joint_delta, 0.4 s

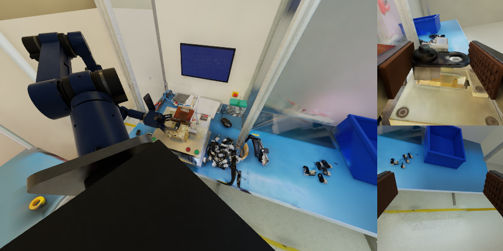R joints -90 13 110 -85 126 1, 329 -503 699, 78 2 -63, 32 -87 38, 75. L joints 86 9 -97 -45 -85 9, 302 436 226, 50 -86 -10, -86 -48 -17, 52. Torso joints 226. Base. Head 45 47. Camera 5 43 753, 48 48 -73, 71 -71 0

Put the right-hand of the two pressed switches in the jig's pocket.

L499507505500501500490 B500500500 E500500
